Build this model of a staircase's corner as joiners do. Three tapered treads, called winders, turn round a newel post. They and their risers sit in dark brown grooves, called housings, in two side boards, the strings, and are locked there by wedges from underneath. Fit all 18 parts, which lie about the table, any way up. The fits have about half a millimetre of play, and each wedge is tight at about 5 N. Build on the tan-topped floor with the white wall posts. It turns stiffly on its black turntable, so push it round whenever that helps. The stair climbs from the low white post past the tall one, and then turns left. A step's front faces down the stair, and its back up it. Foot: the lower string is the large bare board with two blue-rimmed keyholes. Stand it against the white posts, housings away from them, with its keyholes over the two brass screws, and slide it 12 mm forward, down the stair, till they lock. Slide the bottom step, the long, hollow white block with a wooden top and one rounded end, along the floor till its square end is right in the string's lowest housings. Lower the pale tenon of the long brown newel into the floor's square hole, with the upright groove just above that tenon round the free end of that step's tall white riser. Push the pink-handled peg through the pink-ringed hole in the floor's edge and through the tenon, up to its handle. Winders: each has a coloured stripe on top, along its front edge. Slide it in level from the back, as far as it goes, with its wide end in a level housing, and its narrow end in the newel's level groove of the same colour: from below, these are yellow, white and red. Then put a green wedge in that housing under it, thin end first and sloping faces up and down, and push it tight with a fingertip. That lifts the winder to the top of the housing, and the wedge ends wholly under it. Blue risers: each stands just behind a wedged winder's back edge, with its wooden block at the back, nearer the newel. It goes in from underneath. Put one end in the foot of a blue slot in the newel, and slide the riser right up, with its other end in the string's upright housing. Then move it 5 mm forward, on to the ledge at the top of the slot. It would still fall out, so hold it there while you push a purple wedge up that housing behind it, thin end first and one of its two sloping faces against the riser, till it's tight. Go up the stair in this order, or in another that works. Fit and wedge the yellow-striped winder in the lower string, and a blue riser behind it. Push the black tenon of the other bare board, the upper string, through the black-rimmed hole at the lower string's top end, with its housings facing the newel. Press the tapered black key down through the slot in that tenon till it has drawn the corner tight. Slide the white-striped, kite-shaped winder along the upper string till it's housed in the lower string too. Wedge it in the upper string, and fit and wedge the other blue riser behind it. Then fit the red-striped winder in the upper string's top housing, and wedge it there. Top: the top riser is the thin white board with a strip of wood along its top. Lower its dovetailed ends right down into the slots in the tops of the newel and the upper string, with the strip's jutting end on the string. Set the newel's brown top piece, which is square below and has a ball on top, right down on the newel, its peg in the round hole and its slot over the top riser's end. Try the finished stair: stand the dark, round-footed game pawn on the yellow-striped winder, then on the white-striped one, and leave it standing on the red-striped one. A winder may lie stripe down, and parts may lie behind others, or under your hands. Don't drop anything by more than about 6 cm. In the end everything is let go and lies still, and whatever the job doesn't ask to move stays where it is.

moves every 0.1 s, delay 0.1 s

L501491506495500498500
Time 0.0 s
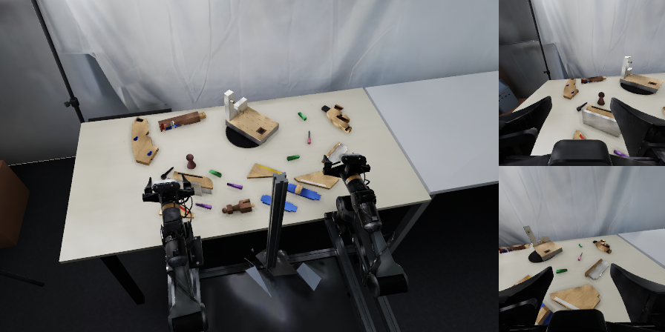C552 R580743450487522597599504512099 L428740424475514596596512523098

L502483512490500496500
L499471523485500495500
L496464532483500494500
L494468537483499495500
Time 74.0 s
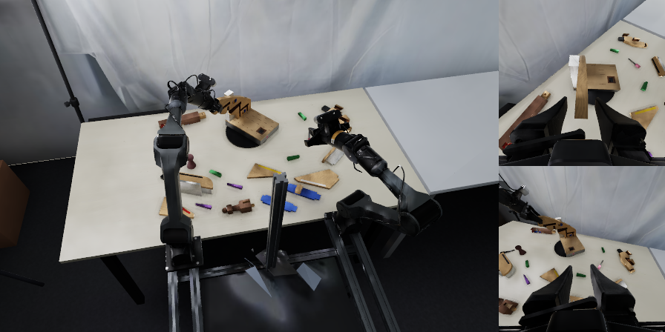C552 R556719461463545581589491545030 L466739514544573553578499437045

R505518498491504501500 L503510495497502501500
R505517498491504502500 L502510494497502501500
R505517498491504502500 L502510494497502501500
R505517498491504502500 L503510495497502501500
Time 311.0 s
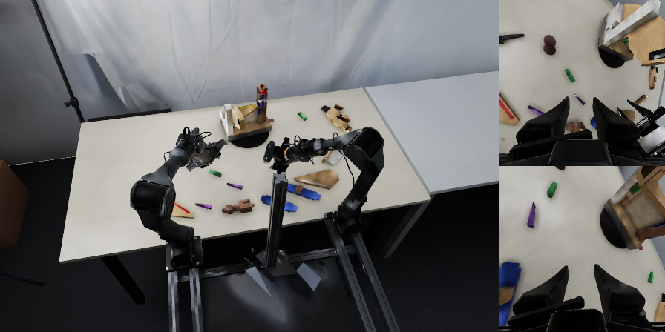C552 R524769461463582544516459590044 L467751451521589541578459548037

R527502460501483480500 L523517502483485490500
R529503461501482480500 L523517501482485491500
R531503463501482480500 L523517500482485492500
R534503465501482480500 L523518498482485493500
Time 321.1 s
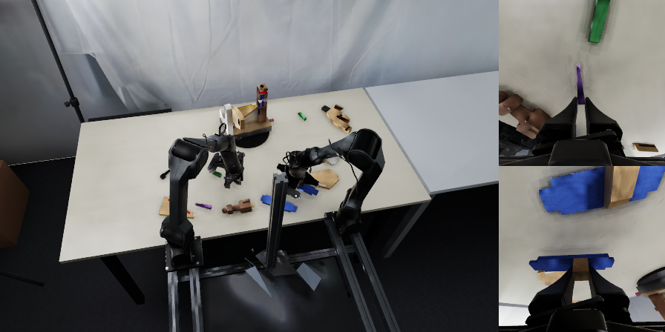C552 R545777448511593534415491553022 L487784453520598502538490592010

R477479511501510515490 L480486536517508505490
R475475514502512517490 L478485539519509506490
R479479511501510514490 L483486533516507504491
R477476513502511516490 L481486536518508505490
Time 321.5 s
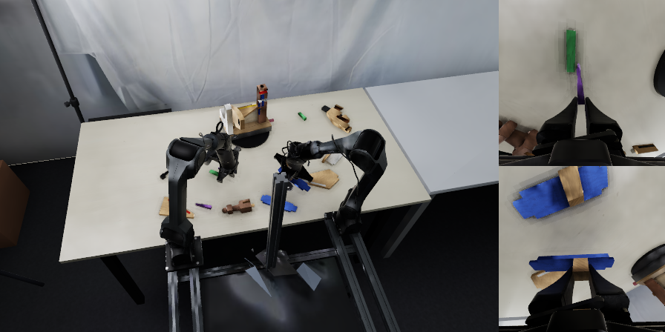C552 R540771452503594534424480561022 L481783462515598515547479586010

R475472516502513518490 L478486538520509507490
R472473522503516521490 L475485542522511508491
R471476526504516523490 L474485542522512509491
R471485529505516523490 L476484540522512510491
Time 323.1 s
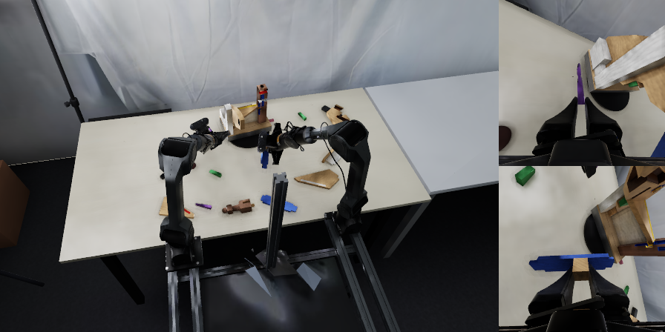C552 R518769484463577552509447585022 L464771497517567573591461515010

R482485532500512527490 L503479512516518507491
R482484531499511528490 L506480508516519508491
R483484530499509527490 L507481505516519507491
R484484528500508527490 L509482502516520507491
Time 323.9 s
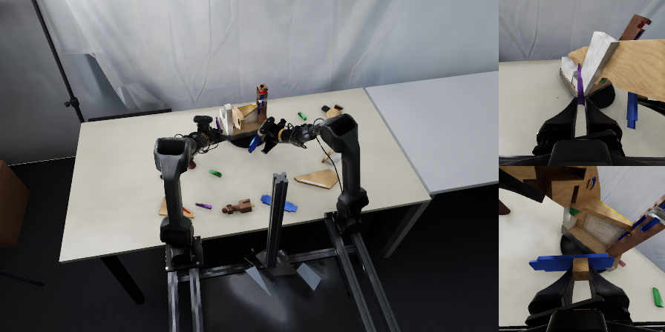C552 R513769501444557560555472579022 L470763500543546578590478463010

R491480523497507528490 L515506489514521504491
R490480522497506525490 L514514488515519502491
R489480519498504522490 L511516488515517501491
R489481515500502517490 L507512491513513500491
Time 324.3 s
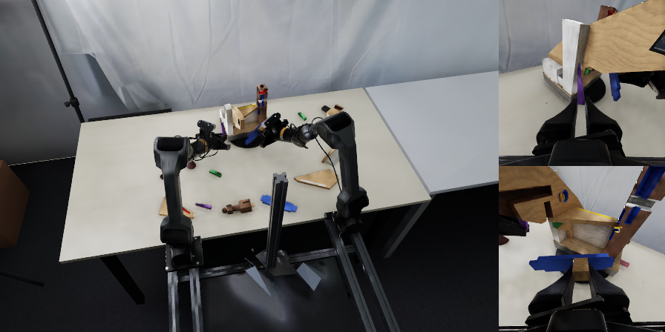C552 R512769507437547562567493574022 L475768496559537572580486442010

R487481515502500512490 L507507494512510500491
R485481515503500509490 L507505497512508500491
R485481514504499507490 L507504498511507499491
R487483510504499506490 L503500500508504499491
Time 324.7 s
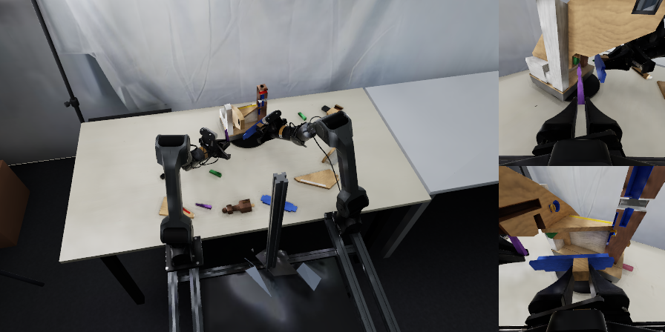C552 R510767511435543562569499573022 L478774494566530569573493432010

R490484506503499504490 L502495504506501499491
R492485504503499504490 L502493508504500499491
R492485503504499503490 L503493510504500499491
R492486503504499503490 L505493511504500498491
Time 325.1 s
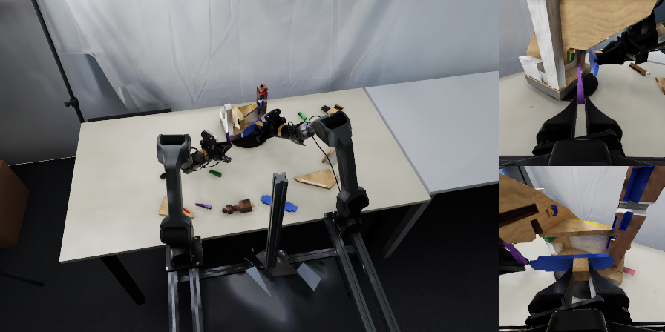C552 R509767512434542562569500572022 L478775494567528569573494431010

R493486503504498503490 L506492511504500499491
R493486503504499503490 L504491509503500499491
R493486503504499503490 L502490507503500499491
R493485503504499503490 L500491506503500499491
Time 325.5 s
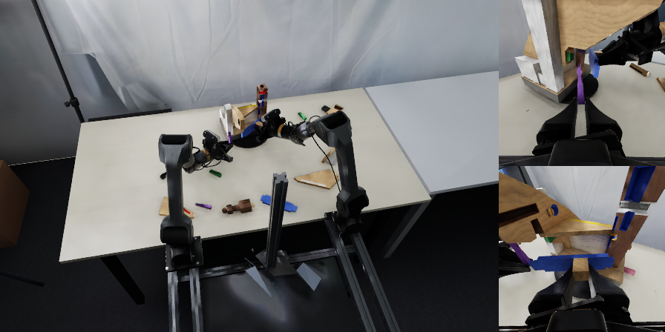C552 R509767512434543562569500573022 L480776495568527568572494431010

R493486503504499503490 L499492506
R493486503504499503490 L499491506
R493486503504499503490 L499491506
R493486503504499503490 L499490505503499499491
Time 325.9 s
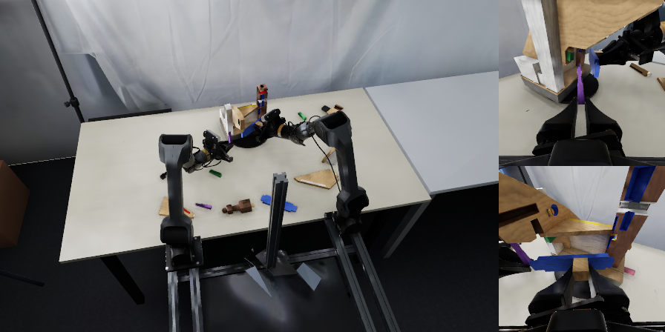C552 R509767512434542562569500573022 L480776495568527568572494431010

R493486503504499503490 L499490505
R494487502503499503490 L499491505
R496489502502499503490 L500491504
R497492501 L500491504
R498493501 L500491504
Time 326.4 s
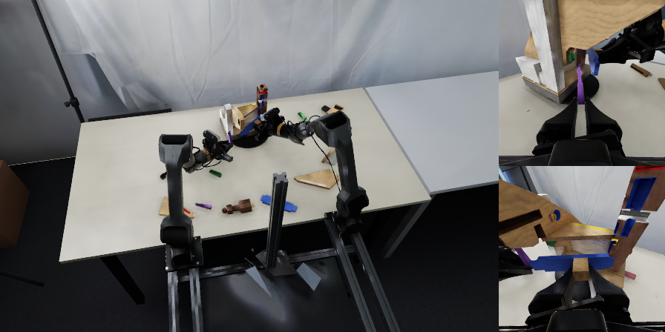C552 R507765513433540563568499573022 L480776496567527569573494431010

R499494500 L500491504
R499494500 L500491504
R499495500 L500491504
R499495500 L500492503
R499495500 L500493503
R499495500 L500494502
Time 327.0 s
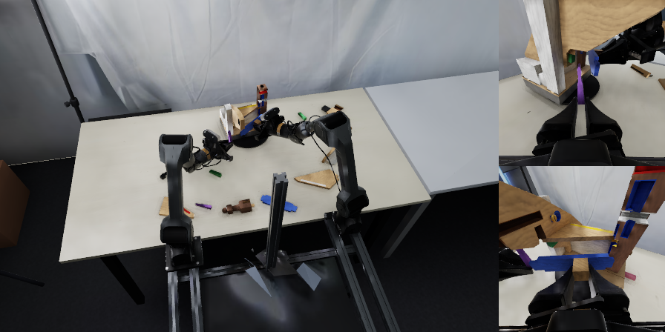C552 R507765513433540563568500573022 L480775496567526569573495431010

R499495500 L500494502
R499495500 L500494502
R500496500 L500494502
R500496501 L500494502
R500497501 L500495502
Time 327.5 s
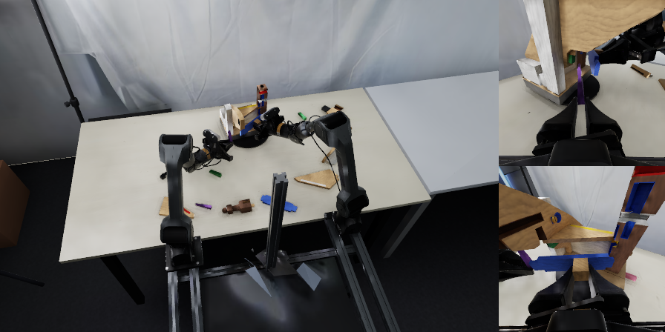C552 R507765513433539563568500573022 L480775496567526569573495431010

R500497501 L499496501
R500497501 L499498500
R500497501
R500497500
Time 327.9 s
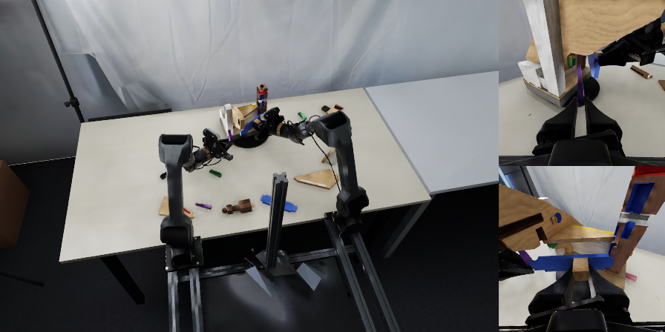C552 R507765513433539562568500573022 L480774497567525569573495431010

R500498500
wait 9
R497499503500501500490
R495499505
R493500506500502500490
R493503505499504499490
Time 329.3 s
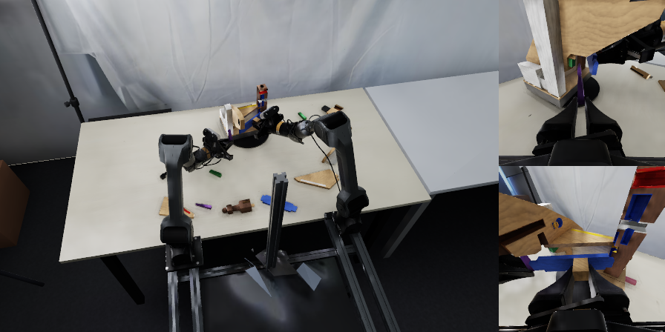C552 R506762514432537563568500573022 L480774497567525570573496431010

R493507505498504499490
R493509505498504498490
R494509505498504499490
R496508503498503498490
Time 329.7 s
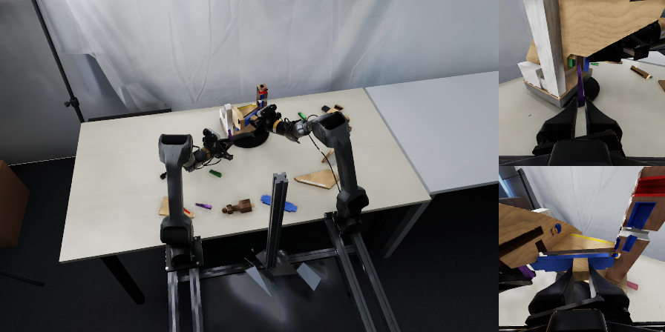C552 R503762516434537566571500570022 L480774497567525570573496431010

R497508501498502498490
R498508499
R498508499
R499508499
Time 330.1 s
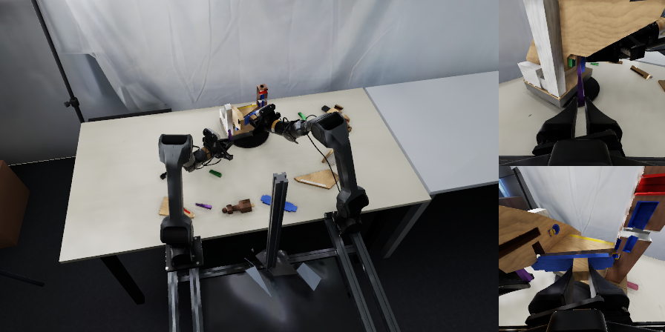C552 R503762516435537567572500570022 L480774497567525570573496431010

R499507499
R499508499
R499508499
R499507499
R499508499
R499508499
R499507499
R499507499
R499508499
R499508499
R499507499
R499508499
R499508499
R499508499
R499507499
R499508499
R499507499
R499506499
R499506499
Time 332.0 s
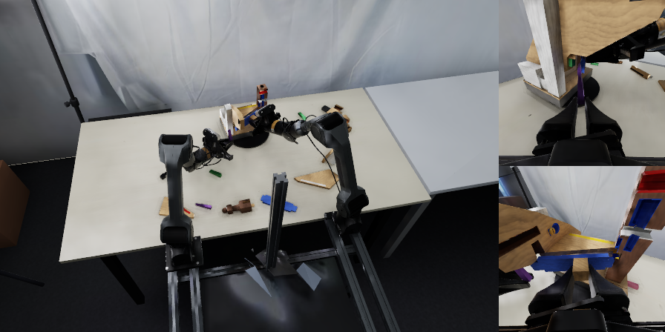C552 R503762516436538567572500569022 L480774497567525570573496431010

R499505499
R497505500
R495505501498499499490
R494504502498498499490
R494503503499496499490
R498504504499497499490
R502506505
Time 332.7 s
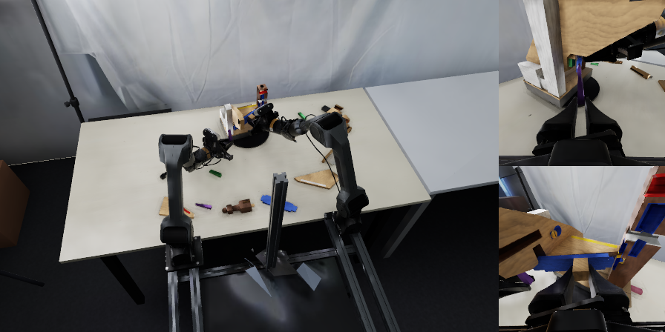C552 R501761517434537565570500571022 L480774497567525570573496431010

R505507505
R506507503498501499490
R506507502498502499490
R506507502498502499490
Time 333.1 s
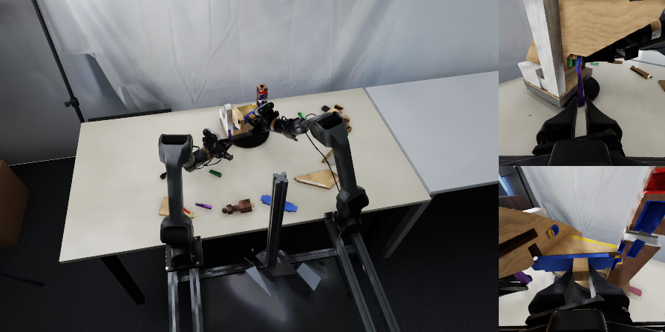C552 R501762518434538565570500572022 L480774497567525570573496431010

R508506504498502499490
R510506505498502499490
R510506505498502499490
R510505506
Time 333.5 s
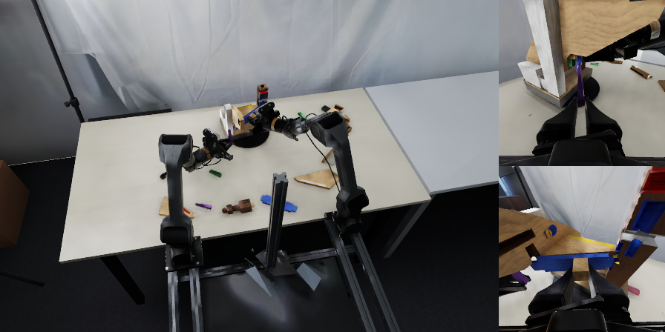C552 R502762519434538565570500572022 L480774497567525570573496431010

R511504507
R510504507
R510503507
R509503505499502500490
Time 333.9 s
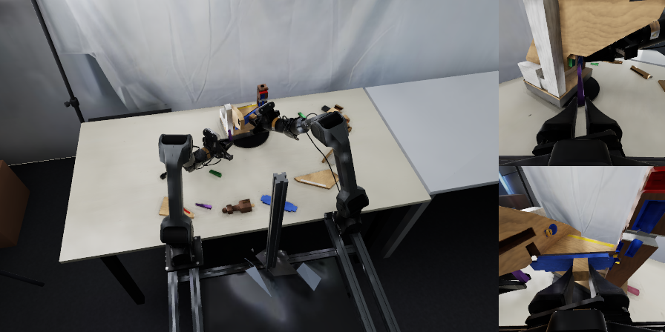C552 R502762518433538564569500572022 L480774497567525570573496431010

R507503504
R507503504
R507503504
R507503504
R507503504
R507503504
R507503504
R506502504
R506502504
R506502504
R506502504
R506502504
R506502504
R506502504
R506502504
R506502503
R500500500500500500490
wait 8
R498500498
R496500496500499500490
R496501495
R495502494
R494503493
R494504492500498499490
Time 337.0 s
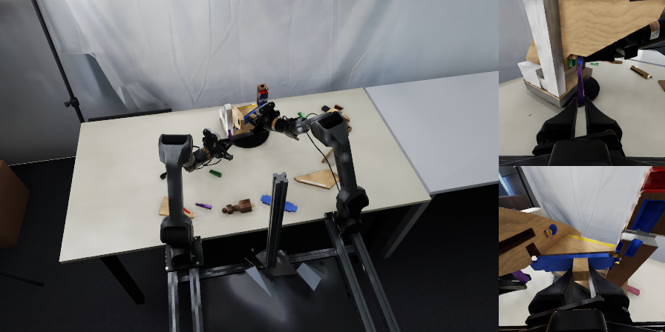C552 R502762519433538564569500572022 L480774497567525570573496431010

R493505491
R493505490
R493505490
R491504490499497499490
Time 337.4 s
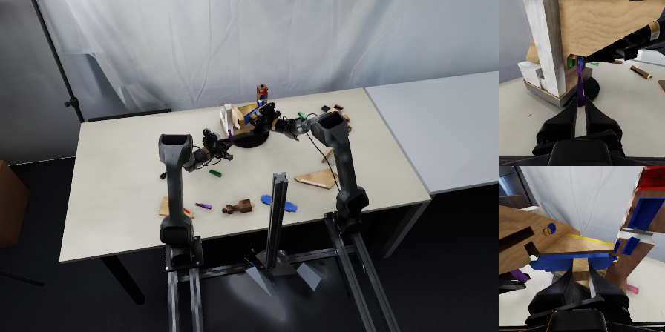C552 R503763519434538565570500571022 L480774497567525570573496431010

R491504490499497499490
R491504490499497499490
R492503492500497499490
R493502494
R495501496500498500490
R496500498
R497500498
R497500499500499500490
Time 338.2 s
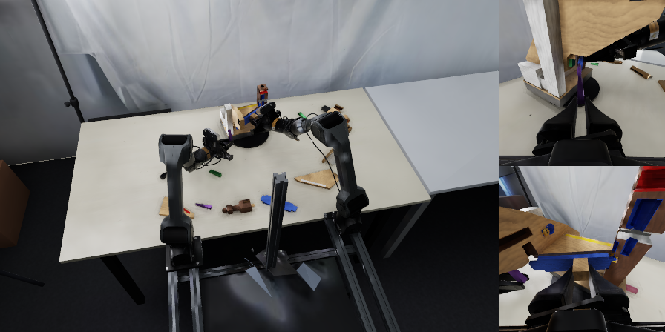C552 R504762519434538565570500571022 L480774497567525570573496431010

R497501498
R497501498
R496501498
R496501498
R496501498
R496501498
R496501498
R496501498
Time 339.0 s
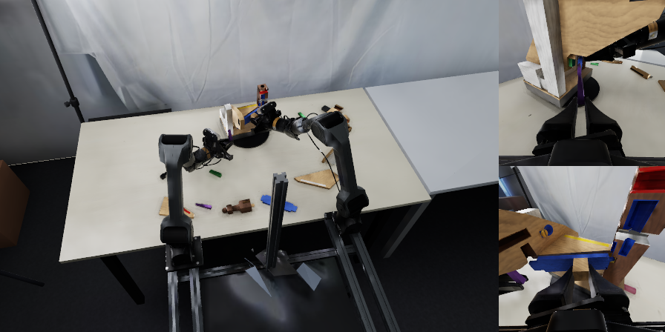C552 R504762520434538565570500571022 L480774497567525570573496431010

R497501498
R497500498
R497500497
R497500498
R497500498
R497500498
R497500497
R497500498
R497500498
R497500498
R497500498
R497500498
R497500498
R498500498
R498500498
R498500498
R498500498
R498500498
R497497498
R495495497501499501490
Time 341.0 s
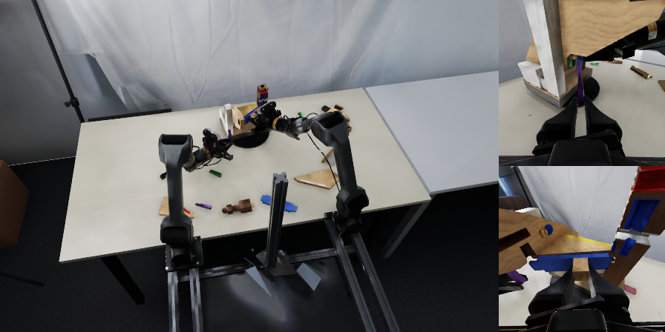C552 R504762520434538565570500571022 L480774497567525570572496431010

R495494498
R495491498502499502490
R495488498502500502490
R495488498503500502490
R495485498503499502490
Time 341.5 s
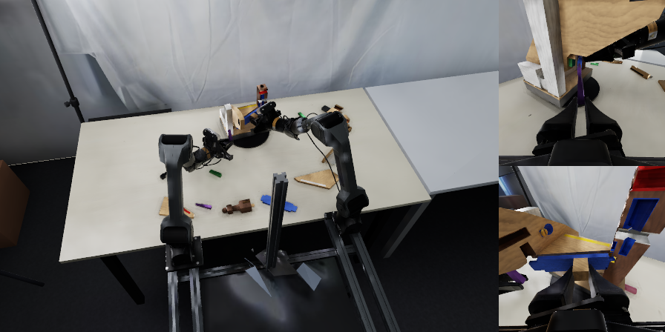C552 R504762520434538565571500571022 L480774497567525570572496431010

R495483498503499502490
R494482498503499503490
R494481498503499503490
R494481497503498502490
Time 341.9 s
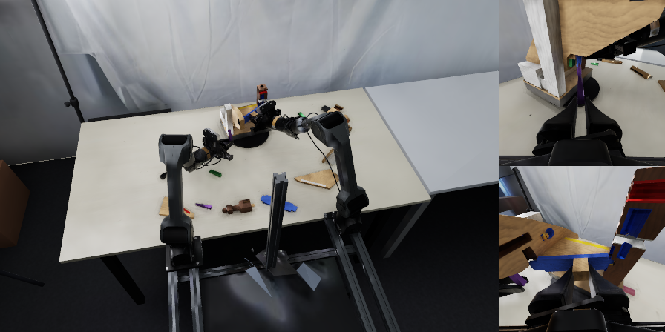C552 R504760520435537566571500571022 L480774497567525570572496431010

R493479497503498503490
R493480498503498503490
R493481498503498502490
R493479498503498503490
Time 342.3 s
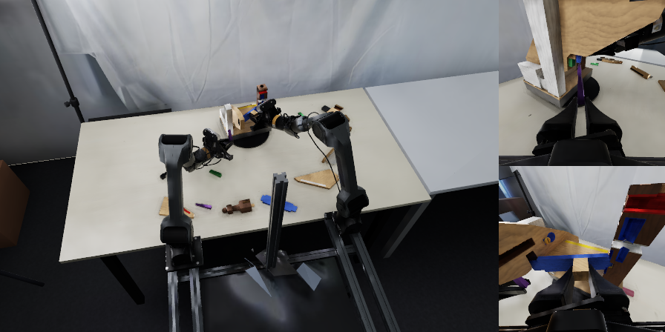C552 R503759520435537566571500571022 L480774497567525570572496431010

R493476498504498503490
R493476498504498504490
R492476498504498504490
R492475498504498504490
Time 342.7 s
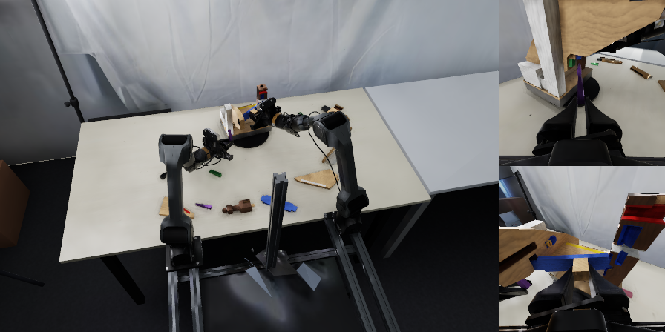C552 R503757520434537566571500571022 L480774497567525570572496431010

R492474498504498504490
R492473498504498504490
R491473498505498505490
R490472499505497505490
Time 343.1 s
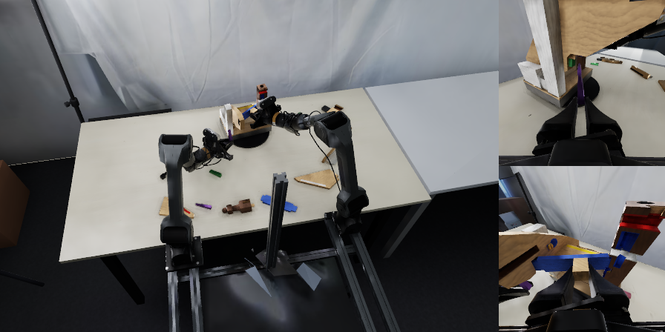C552 R503755520435537566571499571022 L480774497567525570572496431010

R491475498504497505490
R490478498504496504490
R489479499504495504490
R489481499504495504490
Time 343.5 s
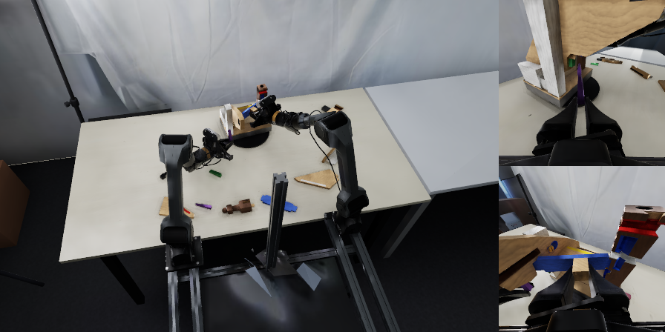C552 R503754520434538565570499571022 L480774497567525570572496431010

R489482500504495504490
R489483499504495504490
R490482499504496505490
R491485499503497504490
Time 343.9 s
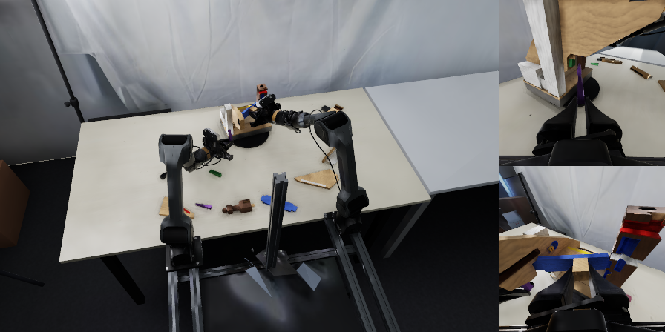C552 R503754520433538564569499573022 L480774497567525570572496431010

R493488499503498504490
R494489499503498503490
R495492499502498503490
R496495499501499503490
R498497499500499502490
R499499499
R500501499500500501490
hold
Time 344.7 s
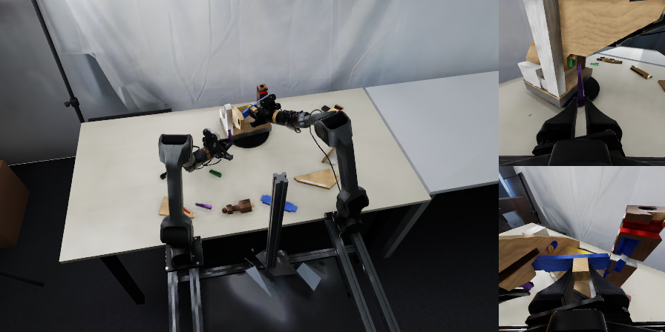C552 R503754521433538564569500573022 L480774497567525570572496431010

R499500499
R499500498
R498500498
R499500498
R498500498
R498500498
R498500498
R499500498
R499500498
R499500498
R498500498
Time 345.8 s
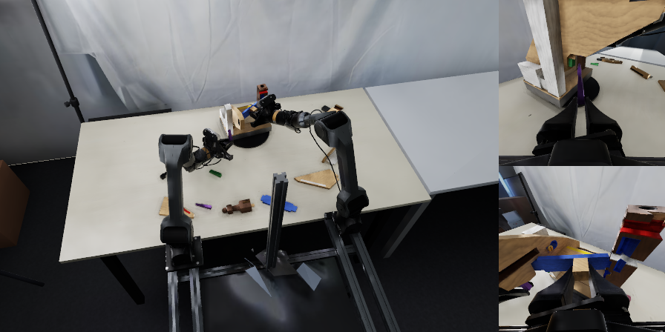C552 R503754521433538564569499572022 L480774497567525570572496431010

R499500498
R499500498
R498500498
R498500499
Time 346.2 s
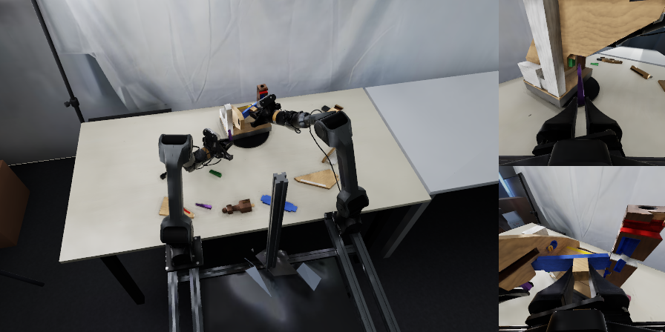C552 R503754521433538564569499572022 L480774497567525570572496431010

R498500499
R499500499
R499500498
R498500499
R498500499
R499500498
R499500499
R499500499
R499500499
L504501504
R499500499 L507502508501499501491
R498500499 L511504514
R498500499 L514506517501498503491
L510508514500498503491
L509508513500498503491
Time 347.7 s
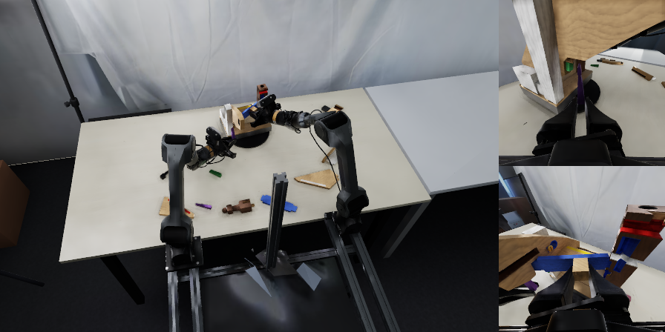C552 R503754521433538564569499572022 L484774500567524570573498431010

L508508513
L508508513
L507507511
L506505510499498502491
